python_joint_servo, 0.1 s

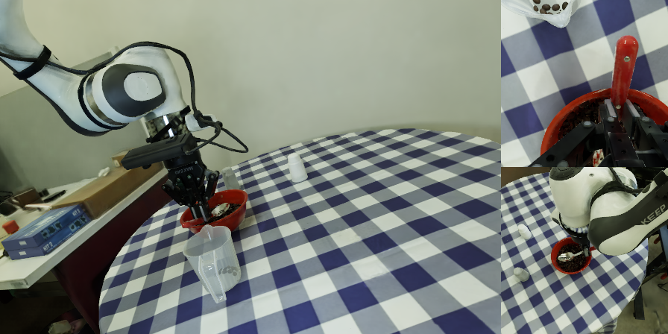R joints 28 30 -19 -122 13 143 -15, 536 75 69, -12 -3 -99, -26 97 0, 14. Camera 127 -376 326, 77 56 -31, 47 -83 -31
arm.servo_j([0.489, 0.515, -0.338, -2.130, 0.230, 2.489, -0.255])
arm.gripper.move(0.014)

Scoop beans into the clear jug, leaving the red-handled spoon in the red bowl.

arm.servo_j([0.483, 0.503, -0.330, -2.157, 0.238, 2.526, -0.279])
arm.gripper.move(0.000)
